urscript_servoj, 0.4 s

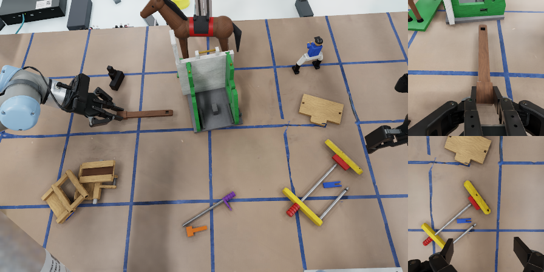R joints 63 -107 123 -107 -90 -28, 382 -414 211, 0 0 -100, 2 -100 0, 87. L joints -67 -121 -104 -64 49 118, 599 293 40, 2 -70 -71, -100 -4 0, 26. Camera 175 -20 791, 40 4 -91, -2 -100 -5
servoj([1.1046, -1.8646, 2.1440, -1.8752, -1.5622, -0.4805]) # right
rq_move(2) # right
servoj([-1.1752, -2.1098, -1.8237, -1.1163, 0.8496, 2.0520]) # left
rq_move(179) # left

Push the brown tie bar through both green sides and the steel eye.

servoj([1.4511, -1.5404, 1.8989, -1.9964, -1.5760, -0.2063]) # right
rq_move(0) # right
rq_move(254) # left
